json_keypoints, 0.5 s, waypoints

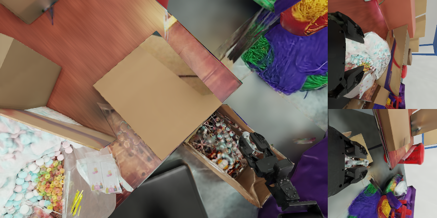R 221 -509 6, 80 -5 -60, -5 -100 1, 31. L 268 442 269, 76 -33 -57, -39 -92 2, 82. Camera 433 -155 841, 2 -9 -100, -36 -93 8
{"right": {"points": [125.0, -502.9, 77.6, 222.1, -483.4, 5.3, 219.4, -534.2, 5.9]}, "left": {"points": [177.1, 480.8, 336.8, 248.0, 394.4, 269.6, 287.7, 488.8, 268.0]}}

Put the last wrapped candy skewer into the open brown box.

{"right": {"points": [49.8, -502.4, -0.3, 148.9, -480.3, -74.7, 136.1, -555.5, -74.9]}}
